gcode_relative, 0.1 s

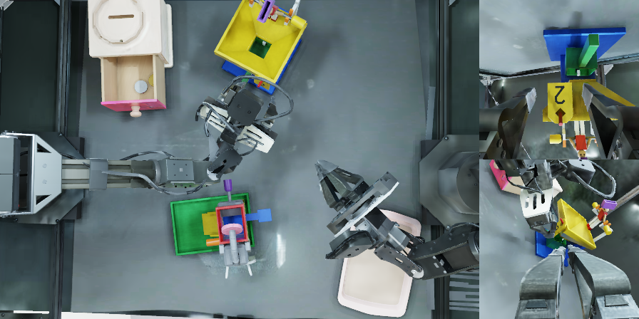R 27 -127 200, 69 70 -16, 58 -40 71, 0. L 174 -13 107, 77 -40 -50, 48 88 3, 57. Camera 6 -4 876, 5 3 -100, 1 -100 -3

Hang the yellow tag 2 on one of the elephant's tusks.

T1 G91 G1 X0.0 Y0.0 Z-0.4
T2 G91 G1 X1.9 Y-1.4 Z-1.1 A0.0 B0.0 C0.0 S57.7
